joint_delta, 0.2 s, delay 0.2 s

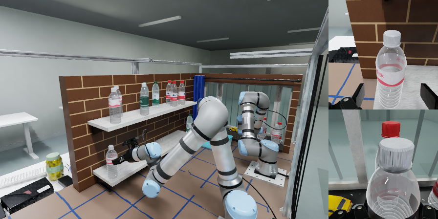R joints 22 -56 115 -211 -111 12, 299 -1014 171, -4 -90 -43, -100 4 0, 63. L joints -61 -107 -124 23 67 12, 670 475 259, 90 6 -43, 6 -100 0, 88. Camera -125 1032 774, 61 -76 -22, -78 -62 0

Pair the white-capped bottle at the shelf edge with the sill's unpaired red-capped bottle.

R497509495494501499460
